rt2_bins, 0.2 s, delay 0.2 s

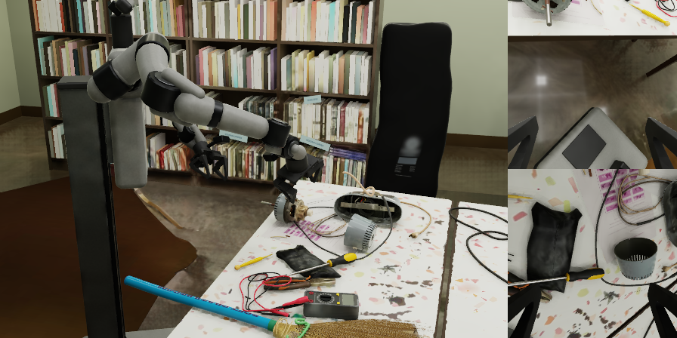R 499 -304 227, 24 36 -90, 75 52 41, 89. L 301 111 121, 36 -71 -61, -69 -64 34, 89. Base. Camera 144 -1746 826, 14 93 -34, 99 -15 0

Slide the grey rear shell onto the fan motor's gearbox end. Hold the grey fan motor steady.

0 128 128 128 128 128 128 3 128 128 128 128 128 128 2 134 123 130
